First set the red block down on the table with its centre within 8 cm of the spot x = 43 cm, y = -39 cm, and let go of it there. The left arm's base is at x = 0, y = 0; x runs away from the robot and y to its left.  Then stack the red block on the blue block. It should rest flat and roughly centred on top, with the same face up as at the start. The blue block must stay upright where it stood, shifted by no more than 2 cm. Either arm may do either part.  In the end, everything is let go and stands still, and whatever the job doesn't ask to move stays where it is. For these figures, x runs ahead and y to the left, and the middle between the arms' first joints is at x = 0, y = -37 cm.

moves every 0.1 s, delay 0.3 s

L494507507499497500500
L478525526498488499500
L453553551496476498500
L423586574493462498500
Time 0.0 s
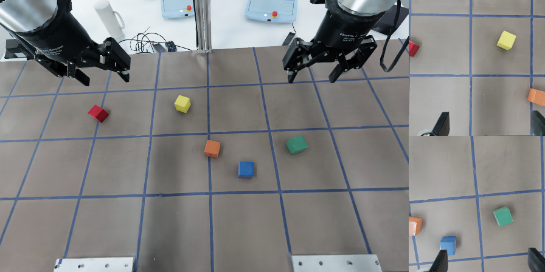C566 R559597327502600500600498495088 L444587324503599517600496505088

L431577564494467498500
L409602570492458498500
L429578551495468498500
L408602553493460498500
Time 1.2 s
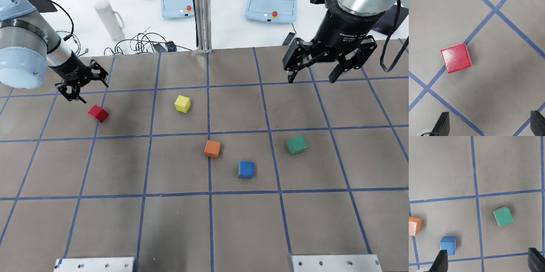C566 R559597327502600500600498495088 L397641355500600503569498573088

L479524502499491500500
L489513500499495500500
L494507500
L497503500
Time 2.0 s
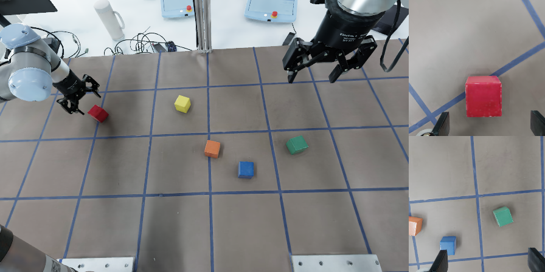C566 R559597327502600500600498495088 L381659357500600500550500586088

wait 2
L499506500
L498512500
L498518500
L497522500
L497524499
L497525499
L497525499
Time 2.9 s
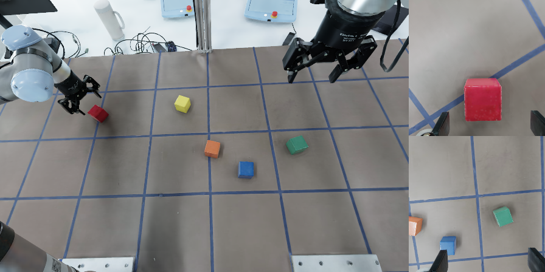C566 R559597327502600500600498495088 L380661358500600500550500587088

L497526499
L497526500
L497526500
L498520499
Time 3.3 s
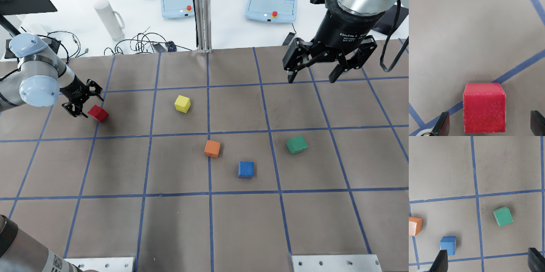C566 R559597327502600500600498495088 L380667358500600500550500587088

L498514499
L499508499
L499505499500500500460
L500503499500500500460
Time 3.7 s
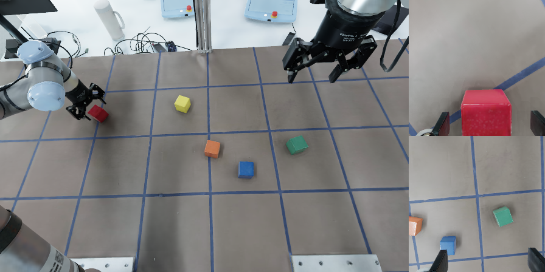C566 R559597327502600500600498495088 L379673358500600500550500587088

L500502499500500500460
L500502499
L500501498500500500460
L500501498500500500460
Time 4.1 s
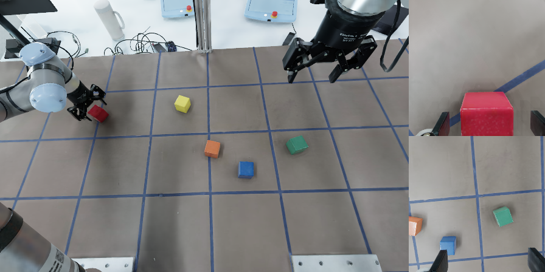C566 R559597327502600500600498495088 L379674358500600500550500587080

L500501498500500500460
L500501498500500500460
L500501498500500500460
hold
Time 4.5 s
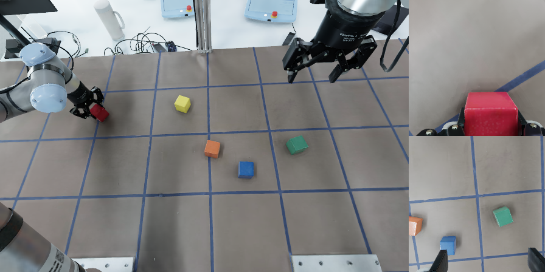C566 R559597327502600500600498495088 L379674358500600500550500587050

hold
hold
hold
L500495498
